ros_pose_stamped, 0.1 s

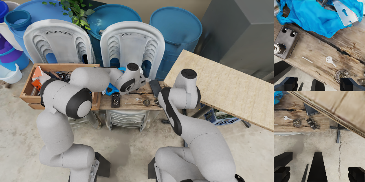R 323 -278 326, 1 -1 -100, 2 -100 1, 78. L 474 -19 164, 0 0 -100, 50 -86 0, 58. Camera -105 -43 1180, 50 -1 -87, 3 -100 2
right_pose: {position: {x: 0.3229, y: -0.2782, z: 0.3263}, orientation: {x: 1.000, y: 0.009, z: 0.004, w: 0.006}}
right_gripper: {position: 0.0780}
left_pose: {position: {x: 0.4743, y: -0.0193, z: 0.1641}, orientation: {x: -0.965, y: -0.261, z: 0.001, w: 0.002}}
left_gripper: {position: 0.0576}

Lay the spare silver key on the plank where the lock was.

left_pose: {position: {x: 0.4747, y: -0.0204, z: 0.1626}, orientation: {x: -0.966, y: -0.260, z: 0.002, w: 0.002}}
left_gripper: {position: 0.0601}
